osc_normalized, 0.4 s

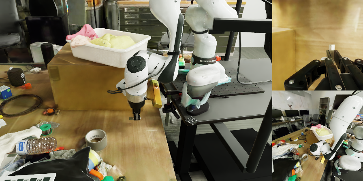R 393 233 52, -5 -35 -94, 7 93 -35, 14. Camera 496 1032 659, -11 -86 -50, -99 13 0

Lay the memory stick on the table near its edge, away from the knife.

[-0.005, -0.034, -0.065, -0.002, -0.009, -0.012, 1.00]
